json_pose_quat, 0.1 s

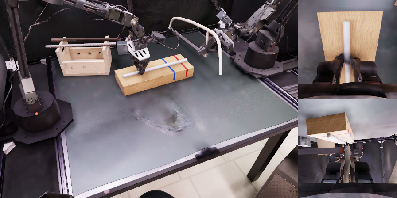R 44 -175 124, 10 95 -31, -99 13 8, 1. L 88 72 63, 0 -11 -99, 100 2 0, 13. Camera -619 305 596, 68 -26 -68, -36 -93 -1
{"right": {"position": [0.044, -0.175, 0.124], "rotation": [0.421, -0.514, 0.625, 0.410], "gripper": 0.001}, "left": {"position": [0.088, 0.072, 0.063], "rotation": [0.037, 0.700, 0.712, -0.038], "gripper": 0.013}}

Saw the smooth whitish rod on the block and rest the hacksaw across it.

{"right": {"rotation": [0.421, -0.513, 0.625, 0.411], "gripper": 0.000}, "left": {"position": [0.093, 0.064, 0.063], "rotation": [0.052, 0.696, 0.714, -0.050], "gripper": 0.000}}
